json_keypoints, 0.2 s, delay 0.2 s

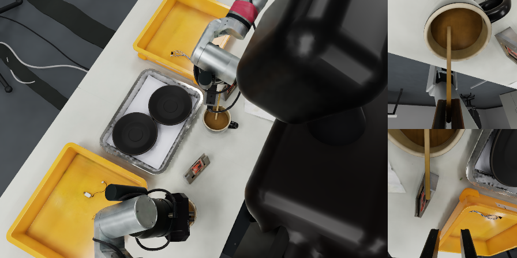R 291 -236 137, 12 -34 -93, 95 32 0, 26. L 160 196 154, -47 -27 -84, 49 -87 1, 4. Camera 143 203 959, 14 -28 -95, -89 -45 0
{"right": {"points": [277.4, -195.2, 249.4, 269.5, -243.5, 137.4, 313.1, -228.5, 137.4]}, "left": {"points": [216.0, 228.2, 255.5, 166.1, 185.3, 154.4, 154.1, 206.6, 154.2]}}

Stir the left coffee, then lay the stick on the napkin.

{"right": {"points": [277.3, -195.1, 249.4, 269.7, -243.3, 137.4, 312.8, -228.6, 137.4]}, "left": {"points": [199.2, 206.3, 254.6, 148.1, 165.4, 153.6, 138.3, 182.8, 153.5]}}
